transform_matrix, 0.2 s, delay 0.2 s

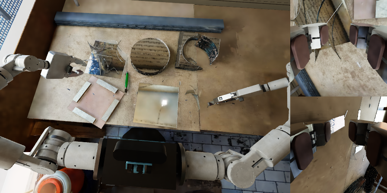R 417 -521 30, -16 72 -68, -12 66 74, 50. L 558 475 132, 44 -27 -86, -73 45 -51, 51. Camera 68 -9 1088, 31 2 -95, 8 -100 1
right matrix: -0.980 -0.121 -0.161 0.417 -0.200 0.665 0.720 -0.521 0.020 0.737 -0.676 0.030; gripper: 0.050
left matrix: -0.524 -0.730 0.439 0.558 -0.852 0.451 -0.265 0.475 -0.004 -0.513 -0.858 0.132; gripper: 0.051

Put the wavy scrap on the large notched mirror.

right matrix: -0.961 -0.175 -0.216 0.398 -0.277 0.653 0.705 -0.526 0.018 0.737 -0.676 0.029
left matrix: -0.524 -0.732 0.435 0.554 -0.852 0.450 -0.268 0.476 0.000 -0.511 -0.860 0.127
